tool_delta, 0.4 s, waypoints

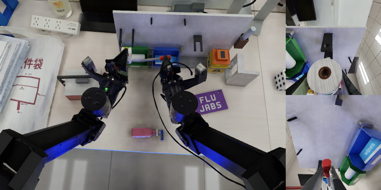R 74 607 312, -17 9 98, 20 98 -6, 13. L -45 597 320, 37 0 93, 0 -100 0, 48. Camera 759, 1 95 31, 100 -1 0

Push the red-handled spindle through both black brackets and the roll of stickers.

R499484543510503521487 L500500500500500500488
